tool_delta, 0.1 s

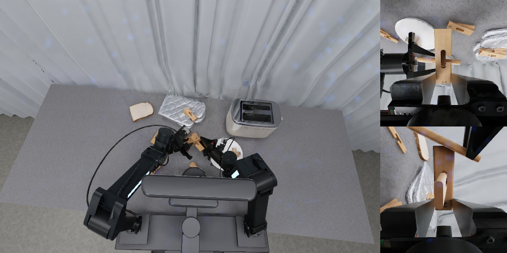R 67 894 307, -64 17 75, 10 -95 30, 27. L 7 843 281, 65 64 41, -63 15 76, 27. Camera 1054, 1 92 39, 100 -1 0

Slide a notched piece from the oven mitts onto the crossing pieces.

R501502500499501500488 L506501499500489499488
